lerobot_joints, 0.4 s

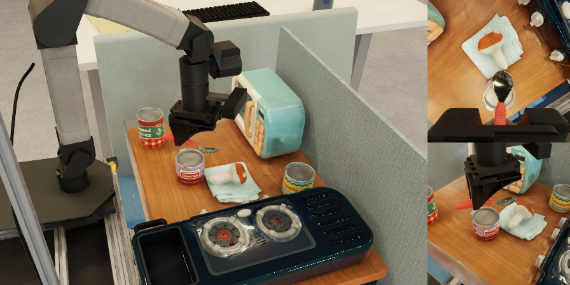R joints 4 92 62 -60 6 42, 237 30 103, 1 -10 -99, -62 -78 7, 18. Camera 52 -715 692, 26 74 -62, 95 -33 1
{"j1.pos": 4.2, "j2.pos": 91.6, "j3.pos": 62.1, "j4.pos": -60.4, "j5.pos": 5.8, "j6.pos": 42.3, "grip.pos": 24}

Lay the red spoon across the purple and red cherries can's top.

{"j1.pos": 2.5, "j2.pos": 90.0, "j3.pos": 56.0, "j4.pos": -50.7, "j5.pos": 4.2, "j6.pos": 37.6, "grip.pos": 18}
